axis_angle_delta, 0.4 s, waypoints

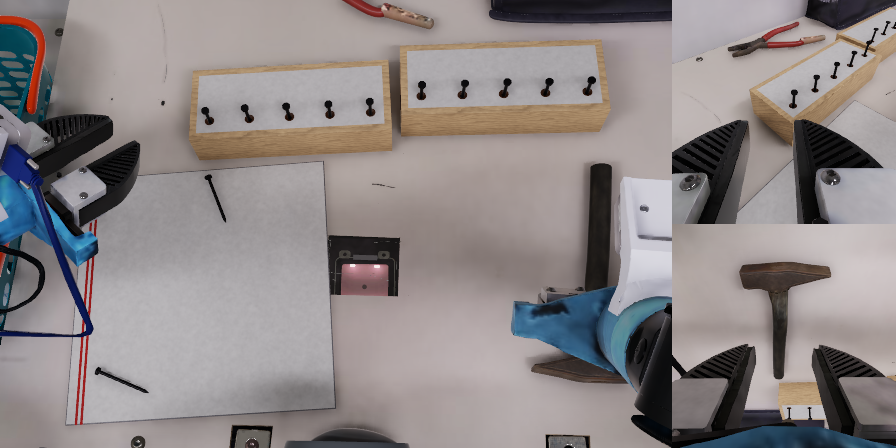R 170 -168 108, 41 -7 -91, 9 100 -4, 49. L 318 259 102, 70 -59 -39, -65 -76 0, 29. Camera 1 -1 708, 37 8 -93, 4 -100 -7

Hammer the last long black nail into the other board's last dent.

done
